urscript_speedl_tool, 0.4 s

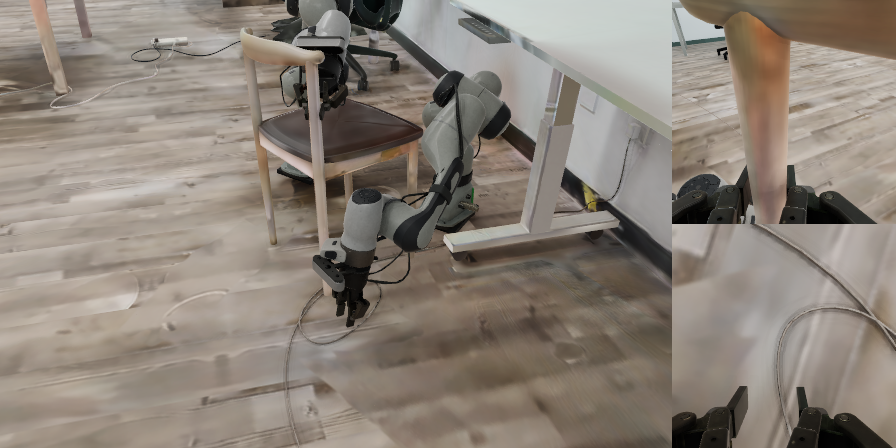R 22 1035 1099, -15 98 -10, -53 1 84, 44. L -52 542 1270, -17 38 -91, -98 4 20, 31. Camera 1107, 0 56 83, 100 0 0

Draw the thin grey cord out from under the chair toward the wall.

speedl(in_tool([0.000, 0.000, 0.003, 0.00, 0.00, 0.00]), a=5) # right
rq_move(127) # right
speedl(in_tool([0.004, 0.011, -0.015, 0.00, 0.03, 0.02]), a=5) # left
rq_move(255) # left
